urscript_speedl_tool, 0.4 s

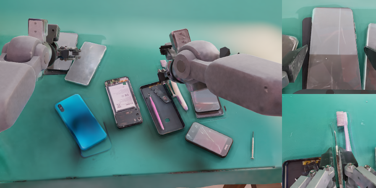R 71 843 647, -18 85 50, 95 0 33, 12. L -243 837 749, 7 71 70, 100 0 -10, 88. Camera 853, 0 82 57, 100 0 0

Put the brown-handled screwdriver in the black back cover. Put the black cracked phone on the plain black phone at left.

speedl(in_tool([0.000, 0.001, 0.006, 0.01, 0.00, 0.01]), a=5) # right
rq_move(255) # right
speedl(in_tool([-0.004, -0.002, 0.006, 0.01, 0.02, -0.01]), a=5) # left
rq_move(77) # left
